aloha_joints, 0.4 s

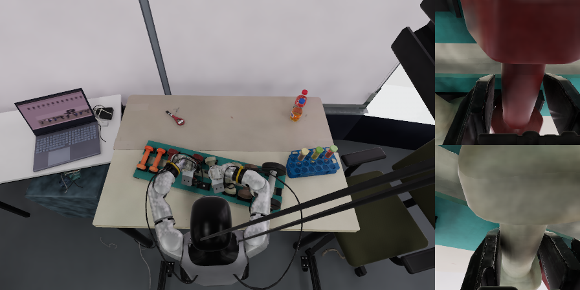R joints -92 -30 85 21 -44 -32 52, 364 -6 59, 46 8 -89, -21 98 -2, 31. L joints -100 37 -99 41 51 -52 -18, 390 90 53, 33 -11 -94, 30 95 -1, 42. Camera -126 -12 1092, 53 -2 -85, -4 -100 -1
[-1.740, 0.647, -1.736, 0.717, 0.898, -0.913, -0.316, 0.51, -1.613, -0.530, 1.478, 0.361, -0.768, -0.560, 0.916, 0.38]

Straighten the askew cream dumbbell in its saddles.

[-1.798, 0.741, -1.711, 0.597, 0.829, -0.949, -0.401, 0.53, -1.612, -0.530, 1.478, 0.360, -0.770, -0.559, 0.916, 0.01]
